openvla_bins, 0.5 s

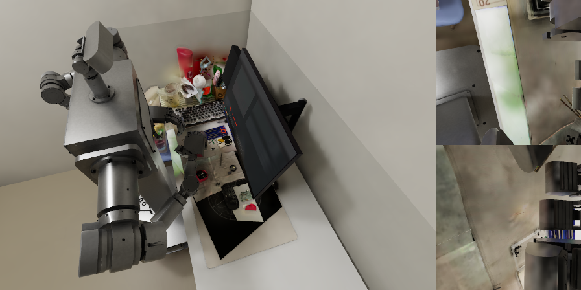R -118 9 1122, 2 29 96, -54 81 -23, 5, tips -62 -83 121, -60 -94 119, -34 -105 112, -6 -90 64. L -258 -59 1112, 7 86 51, 90 -27 34, 77, tips -58 70 137, -74 156 130, -52 181 130, -11 105 32. Camera 973, 0 -57 -82

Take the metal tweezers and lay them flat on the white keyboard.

138 124 121 135 130 147 9 128 128 128 128 128 128 128 128 128 128 128 128 148 113 127 118 137 124 146 128 130 127 130 124 127 130 123 128 128 128 128
